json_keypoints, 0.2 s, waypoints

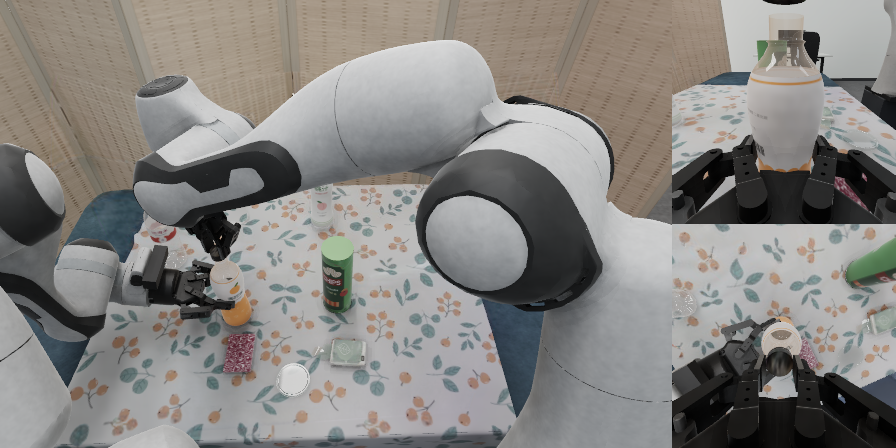R 454 196 239, 1 -1 -100, -50 -87 0, 27. L 454 197 93, -3 -98 -20, -100 3 0, 51. Camera -82 3 832, 70 -5 -71, -7 -100 0
{"right": {"points": [452.4, 196.6, 359.1, 465.9, 216.2, 239.1, 442.2, 175.1, 239.1]}, "left": {"points": [457.3, 314.3, 117.0, 418.3, 197.8, 92.9, 489.4, 195.8, 92.9]}}

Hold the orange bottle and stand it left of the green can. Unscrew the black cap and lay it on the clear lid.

{"right": {"points": [454.5, 195.4, 368.1, 459.4, 204.3, 248.1, 449.7, 186.7, 248.1]}, "left": {"points": [457.0, 314.2, 117.8, 438.3, 197.2, 93.3, 469.2, 196.4, 93.2]}}
